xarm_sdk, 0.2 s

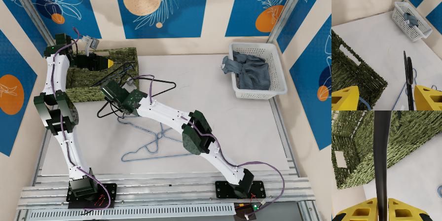R 377 224 167, 63 44 -65, -32 -62 -72, 7. L 500 242 251, 31 -87 -40, -68 -49 54, 53. Camera -167 -5 971, 50 0 -87, -2 -100 -1
right.set_servo_cartesian([376.9, 223.7, 167.3, -131.9, -14.4, -42.6])
right.set_gripper_position(67)
left.set_servo_cartesian([500.3, 242.0, 250.9, 126.0, -47.8, -8.7])
left.set_gripper_position(486)

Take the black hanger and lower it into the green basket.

right.set_servo_cartesian([380.8, 236.3, 200.5, -125.3, -14.7, -43.7])
right.set_gripper_position(0)
left.set_servo_cartesian([486.8, 232.8, 280.9, 121.6, -48.7, -6.4])
left.set_gripper_position(490)
